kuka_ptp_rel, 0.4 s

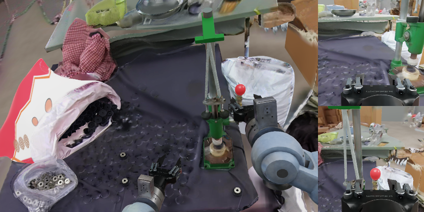R joints 6 63 -28 115 101 -32 81, 621 -12 387, 91 15 -38, 16 -99 0, 57. L joints 57 -49 -11 -109 -46 22 -18, 598 227 123, 92 -17 -35, -18 -98 0, 55. Camera 6 35 1012, 67 22 -71, 12 -98 -18

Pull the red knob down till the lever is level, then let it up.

R: PTP_REL {A1 0.00, A2 0.21, A3 -0.26, A4 -1.32, A5 -0.95, A6 0.01, A7 -1.40}
R: GRIP(55.6)
L: GRIP(55.7)
